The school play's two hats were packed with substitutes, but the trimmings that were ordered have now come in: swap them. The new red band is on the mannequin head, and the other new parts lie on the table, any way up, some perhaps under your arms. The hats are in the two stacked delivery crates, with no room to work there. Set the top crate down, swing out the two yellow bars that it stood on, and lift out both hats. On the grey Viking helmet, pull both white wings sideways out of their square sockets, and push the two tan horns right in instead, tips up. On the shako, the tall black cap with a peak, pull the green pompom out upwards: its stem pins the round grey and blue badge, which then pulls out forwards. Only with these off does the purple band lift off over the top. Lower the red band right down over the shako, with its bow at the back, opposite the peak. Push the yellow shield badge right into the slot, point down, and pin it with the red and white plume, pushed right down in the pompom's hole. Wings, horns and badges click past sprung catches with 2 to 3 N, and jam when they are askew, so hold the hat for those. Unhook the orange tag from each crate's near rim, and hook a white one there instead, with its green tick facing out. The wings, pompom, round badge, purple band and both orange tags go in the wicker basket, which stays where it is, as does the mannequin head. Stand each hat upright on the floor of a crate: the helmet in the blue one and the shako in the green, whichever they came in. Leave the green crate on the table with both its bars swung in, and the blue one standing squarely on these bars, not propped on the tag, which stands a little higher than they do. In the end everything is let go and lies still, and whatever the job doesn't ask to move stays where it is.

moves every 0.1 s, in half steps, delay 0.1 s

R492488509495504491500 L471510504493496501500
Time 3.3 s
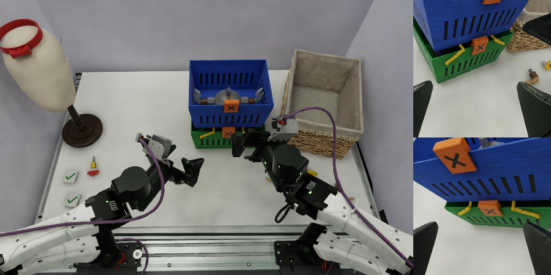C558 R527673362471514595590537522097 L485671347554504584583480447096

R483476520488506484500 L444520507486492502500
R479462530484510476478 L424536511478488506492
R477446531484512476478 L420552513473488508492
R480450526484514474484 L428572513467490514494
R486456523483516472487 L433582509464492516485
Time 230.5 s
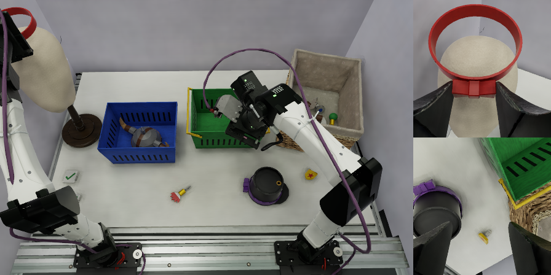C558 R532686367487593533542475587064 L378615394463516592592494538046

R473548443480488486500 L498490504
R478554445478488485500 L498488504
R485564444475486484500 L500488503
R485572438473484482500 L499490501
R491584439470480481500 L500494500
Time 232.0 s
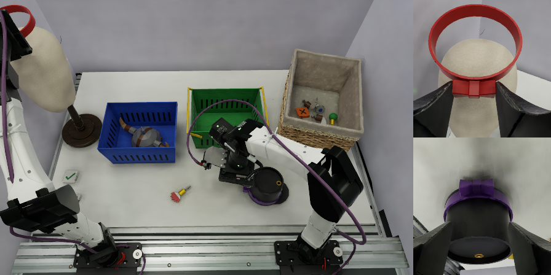C558 R530717347502600503517497599064 L378614394463515592592494538046

R502528490493494498500
R503528492492494497500
R503524492492496497500
R503520492492496497500
R505516490492496497500
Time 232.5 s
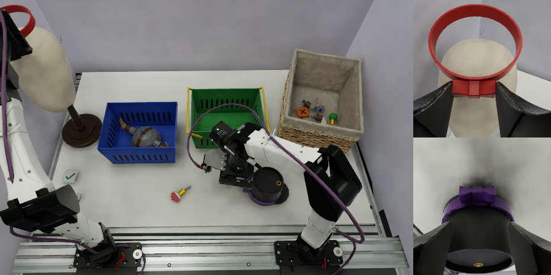C558 R531721346502600503515497599064 L378614394463515592592494538046

R502510490493496498500
R502510490493496498500
R503510489493496498500
R503508489492496497500
R505508490493498498500
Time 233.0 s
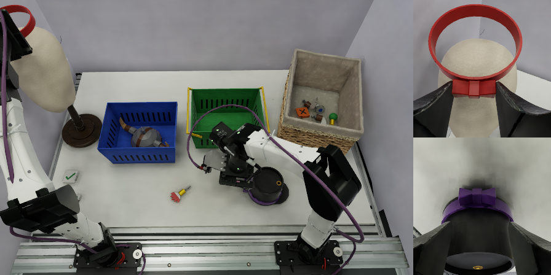C558 R530722346502600502514498599064 L378614394463515592592494538046

R502504493493498498500
R502502496
R502498496
R503498497
R503496497
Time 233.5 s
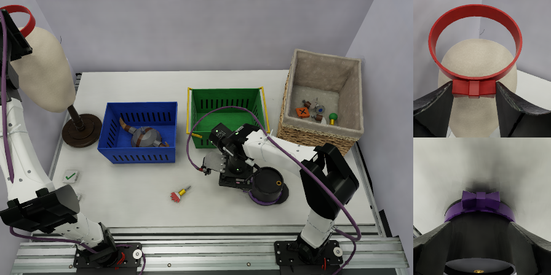C558 R530723346502600500513500599064 L378614394463515592592494538046

R501496499
R500496500
R499496501
R499496501
R497496503
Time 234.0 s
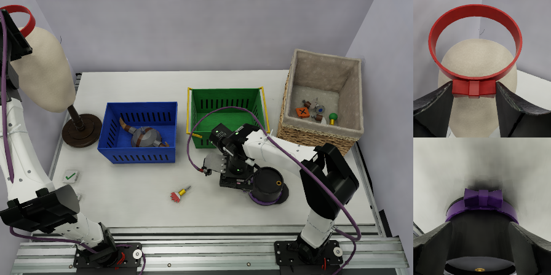C558 R531723345503600498512501599064 L378614394463515592592494538046

R498496504
R497496505
R496512504504502502500
R496526504505504503500
R496538504505504503500
R498546504504506502500
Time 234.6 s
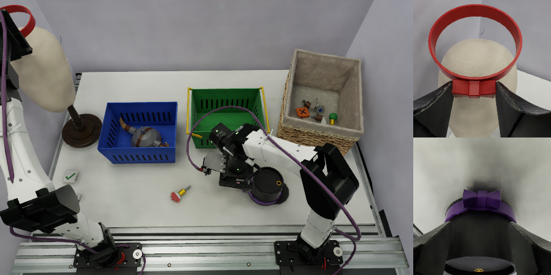C558 R530723345502600499512500599064 L378614394463515592592494538046

R497546503
R497544503
R498540504
R500536503
R500532503
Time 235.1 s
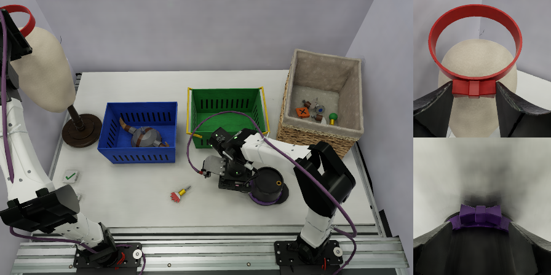C558 R530729346501600500513500599064 L378613394463515592592494538046

R500530500
R501524499
R503520500
R504518499
R506516497
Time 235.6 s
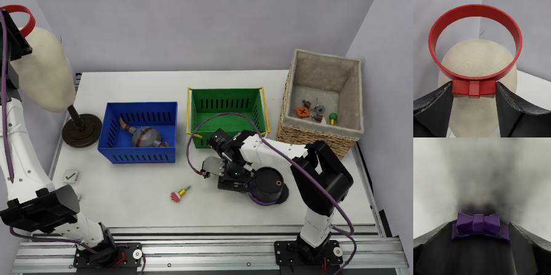C558 R529731346501600500513499599064 L378613394463515592592494538046

R504516496
R504516496
R506514497501504499493
R503508500501502499493
R501504501503502500494
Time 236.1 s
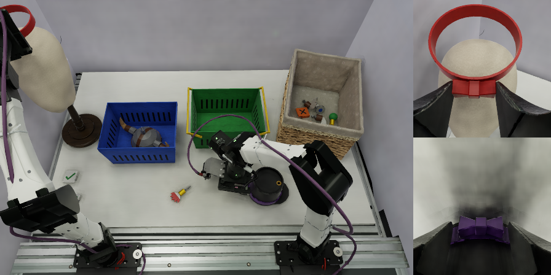C558 R530733345501600500514500599060 L378613394463515592592494538046

hold
hold
hold
R503496500500498500460
R501496499500498500460
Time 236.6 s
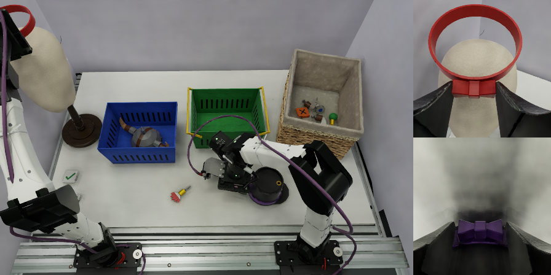C558 R530734346500600501515499599052 L378613394463515592592494538046

R503496500500498500460
R501498499500498500460
R500498500500498500460
R500496500500498500460
R503492500
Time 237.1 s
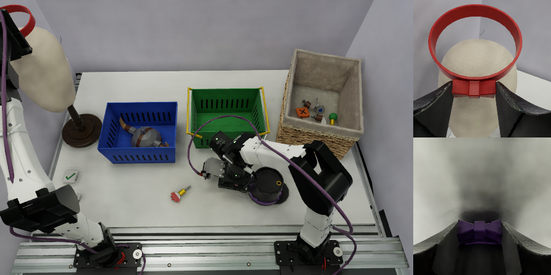C558 R530734346501600501515499599046 L378613394463515592592494538046

R504486499
R506480497
R507474496
R507462496
R506452497
R504442496
R501434499
R500426500
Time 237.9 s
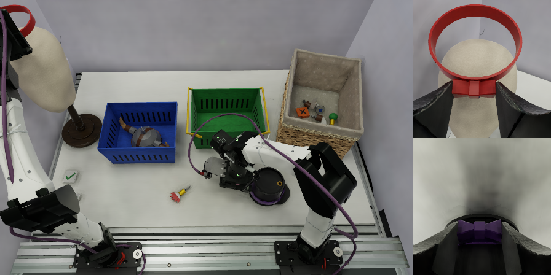C558 R531730345501600500515499599046 L378613394463514592592494538046

R500422503
R501418501
R503416500
R504414496
R504410496
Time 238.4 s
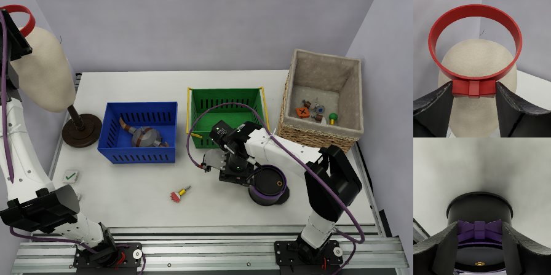C558 R530718346501600501515499599046 L378613394463514592592494538046

R504430496
R506452495
R509472492
R506480495
R501480499
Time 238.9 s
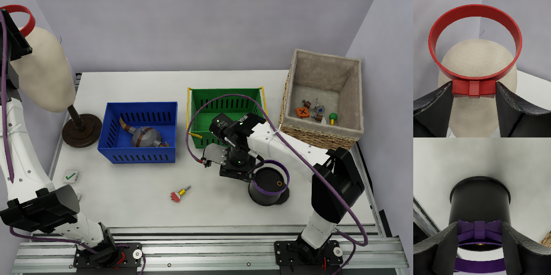C558 R530711345501600500515500599046 L378613394463514592592494538046

R500480500
R499482501
R498486504
R499492501
hold
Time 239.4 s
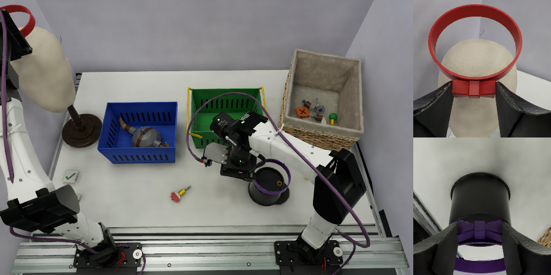C558 R530708345501600501514499599046 L378613394463514592592494538046

hold
hold
R520480498504506504490 L504488499
R540460494508510509490 L509474498500504500490
R541460492508508509490 L510476496
R548460500507512507490 L532482479499510499490
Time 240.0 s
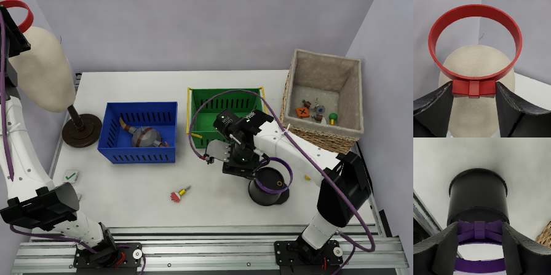C558 R533704346497600505517496598046 L378609395463511592592494538046

R549474507503514506490 L553494463496516498490
R550482517500518506490 L575490452497524500490
R539484516501516507490 L572482449499524501490
R534472526505518512490 L582490445500528503490
R531462534508520515490 L586510449499532501490
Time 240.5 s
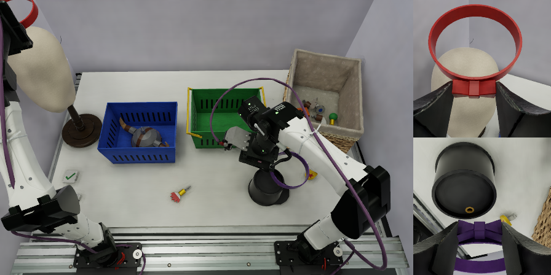C558 R544697349495599510530492595046 L386603390470508595595495530046

R529458544509520516490 L592534458494536500490
R535452552512524519490 L594540467494538500490
R537452550512522519490 L591536475497538503490
R535450552515522519490 L589538479497540503490
R534448553515520519490 L587542481497540503490
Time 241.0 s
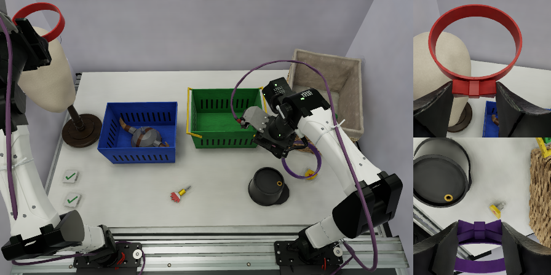C558 R553688358490598520546487588046 L402607382488509599599496512046

R532448557517520519490 L586542479497538503490
R532450560517520519490 L588544478499538501490
R516472545511512515490 L565532482499530501490
R517476549508512515490 L562532482499528501490
R521480556508514515490 L565534482499530501490
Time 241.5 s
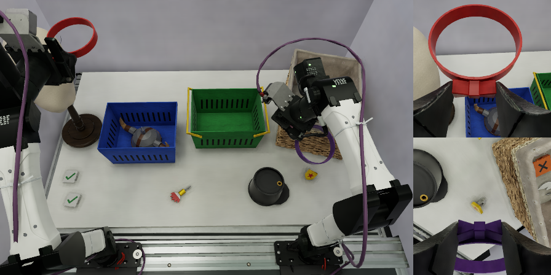C558 R563676367486593534560480577046 L416613378508510599600496492046

R529470571512518516490 L579550480496534501490
R521482559509514513490 L562542482496528501490
R519480561512514513490 L562538479499528501490
R521480565512514513490 L563538481499528501490
R530470578516518515490 L576550477499534501490
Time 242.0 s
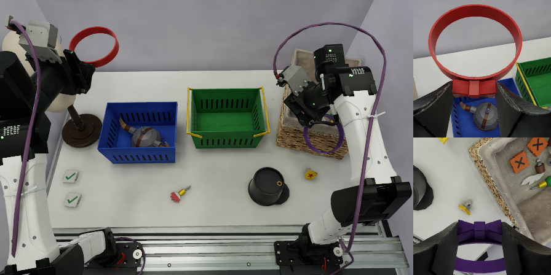C558 R570669375487590542569478569046 L427619376523511597597497477046

R523480568512514513490 L562542482497526500490
R525484569512516513490 L559542482499526501490
R523484573513516515490 L562542482499528501490
R529476587518520517490 L575552479496532501490
R520486573515516514490 L558544480496526501490
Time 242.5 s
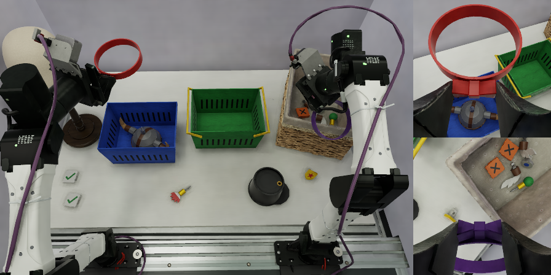C558 R578663384489585552576474559046 L439625373539511591592498461046

R527488578515518514490 L558544480496526501490
R526488586518516514490 L559546479496526501490
R534480604523520514490 L575556476496532501490
R525490588519516512490 L559548479496526501490
R529500592521516511490 L558548480497526503490
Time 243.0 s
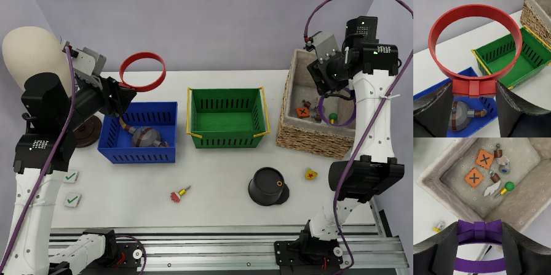C558 R586658395492580559583472548046 L451632369553513584584497447046

R527504599522516510490 L561548478499526501490
R532504614526518509490 L574556474499532501490
R535520619526518509490 L581562470496534501490
R532538616522516507490 L580558469499534501490
R531546607521516505490 L577554469499532501490
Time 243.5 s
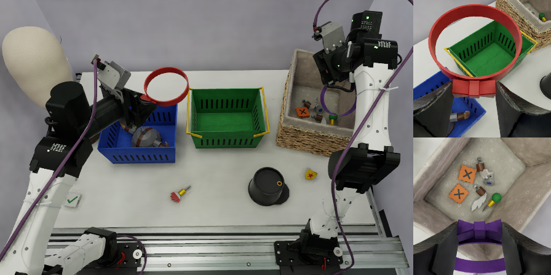C558 R592660406496576565588471539046 L464640366566514573574498433046

R525570591514512506490 L575556470499532501490
R521590575508508506490 L571554471499532501490
R521600565505506506490 L572556473501532501490
R514570555508504503490 L552548480499524501490
R511562554511504503490 L555554480497524503490
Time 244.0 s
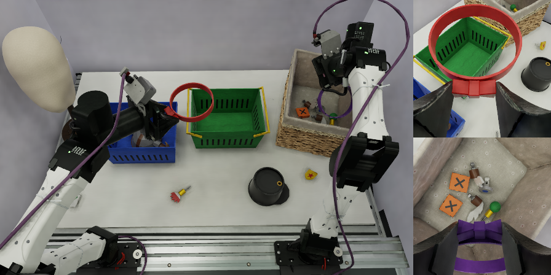C558 R596674413498577564590473535046 L478647360579514560560498420046

R511564554514502504490 L556554479497524503490
R514586552511502503490 L568564474497530503490
R512570543511502503490 L554558479497524503490
R509562546513502502490 L552562480497524503490
R507562550515500502490 L558560478499526501490
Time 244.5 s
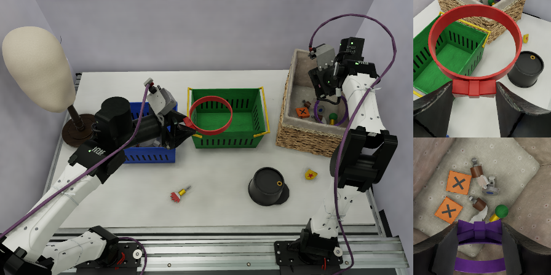C558 R598688415498578562590475534046 L488654357586515548549499413046

R506574548514500504490 L567564472499530501490
R503578543511500503490 L572574470497532503490
R502572544513500502490 L571576471497532503490
R499564544513498502490 L567572470497532503490
R499560541511500503490 L567572470499532501490
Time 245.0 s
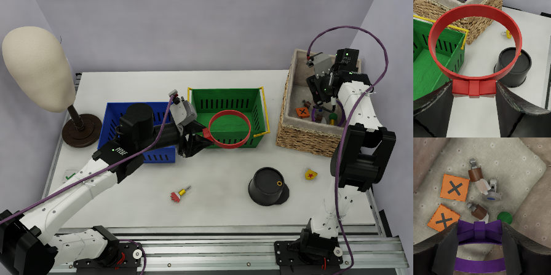C558 R600699417499577563591474533046 L501664354593516534534499406046

R501556537511500503490 L565574468499532501490
R499552535511500503490 L563572468499532501490
R501554537508500503490 L561576467499532501490
R502556544508498503490 L560576468499532501490
R505558547508500503490 L557576468500530500490
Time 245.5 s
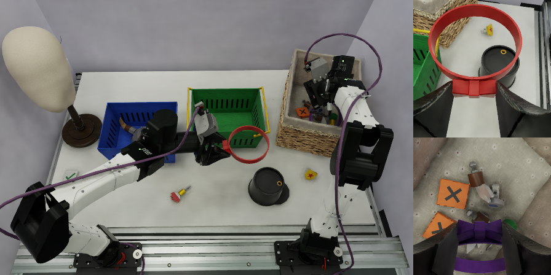C558 R600705419499576564591473533046 L515675351597517517518498402046

R503560548508498503490 L554582468499530501490
R503556548508498503490 L551584467499528501490
R502556547508498503490 L547582469499528501490
R501550543507498505490 L543586470499526501490
R497538535507498505490 L538586471500524500490
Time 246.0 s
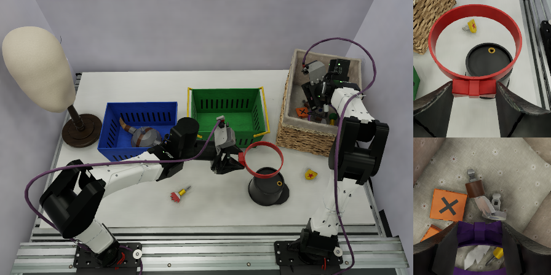C558 R601712423499577564591473533046 L526689348598518503503498400046

R498522534508498503490 L531574475501522499490
R497516532511498503519 L521572476501518499490
R497516532511498503519 L513570478501516499490
R496496528511498503518 L504550480500512500490
R496476520508498503500 L497538479499510501490
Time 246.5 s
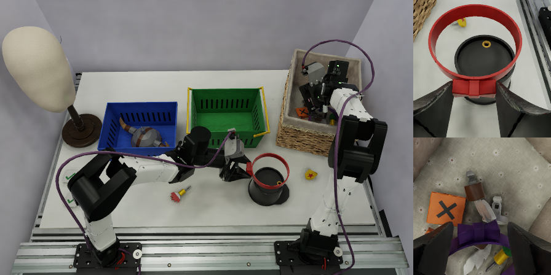C558 R601715424499576564591474533062 L533702347598518495495499400046

R495440507507500502500 L491524478496508501490
R496410498507500502500 L490518477496508501490
R494394487 L487522477494508503490
R491390475 L487526477493506507490
R489386472 L487526479493506507490
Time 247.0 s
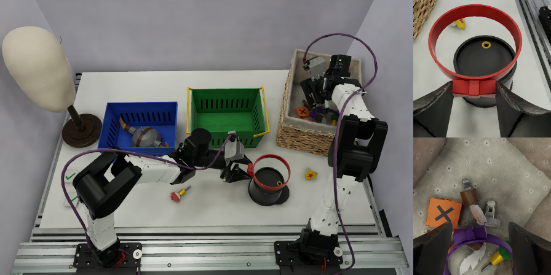C558 R601708426499576565591473533064 L533704346599516493493501400046

R490390474507500502500 L492516488496504504490
R490404477507500502500 L496510493
R490422477 L497506497
R490434480 L497504500
R491440481 L497504500
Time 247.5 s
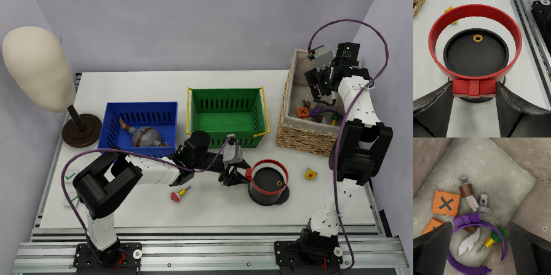C558 R601696424499575566591473533064 L532706344598517490490499400046

R492440483505500503500 L499504501
R492438485507500502500
R492438485507500502500
R492436488510500502500
R492438488510500502500
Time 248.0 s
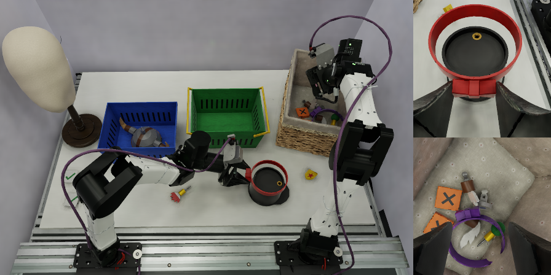C558 R601692423498576565591474533064 L532706344598518490490498400046

R493446490510500502500
R492448491510500502500
R493452493510500502500
R493452493510500502500
R493452493510500502500
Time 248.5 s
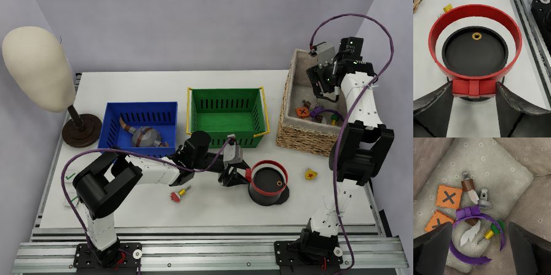C558 R600691422498576564591474533064 L532706344598518490490498400046

R495452494510500502500
R495454494510500502500
R496468498507500502500
R497488500
R499508501
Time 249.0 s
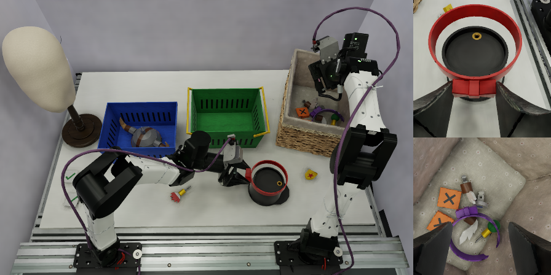C558 R600683421498573569590472532064 L532706344598518490490498400046

R500520500
R500520500
R501518501
R501518501
R501518501
R501516501
R501516501
R501516501
R501516501
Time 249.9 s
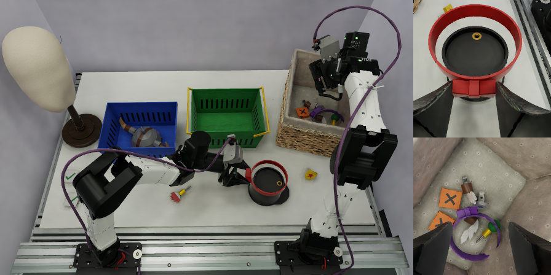C558 R599683421497573569591473532064 L532706344598518490490498400046

R501510501
R500506500
hold
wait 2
R502474487503504500500 L504506502500504500490
R503446473507506502500 L510512502500508500490
